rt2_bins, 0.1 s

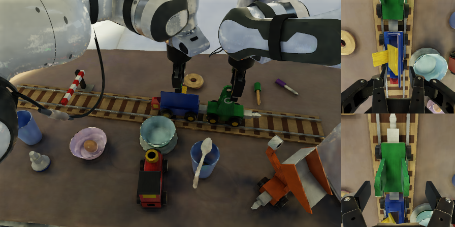R 557 -131 161, -2 2 -100, -100 8 2, 78. L 568 41 165, -2 1 -100, -100 8 2, 45. Camera 9 2 705, 63 8 -77, 9 -100 -3

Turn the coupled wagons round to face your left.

0 128 128 125 128 128 128 28 128 128 124 128 128 128 126
